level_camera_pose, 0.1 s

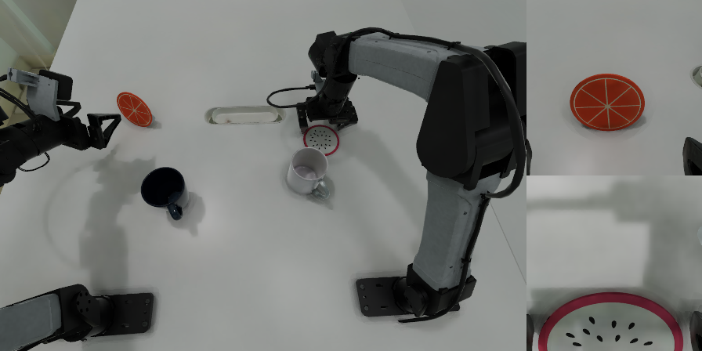R 167 544 376, 0 100 1, 100 0 10, 97. L -352 420 322, 27 51 82, 95 -1 -31, 97. Camera 560, 2 92 39, 100 -2 0
R542636344500600501600500510097 L412605330527551582595499469097

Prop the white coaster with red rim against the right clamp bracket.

R542639344500600500599500510098 L412605330527551582595499469098
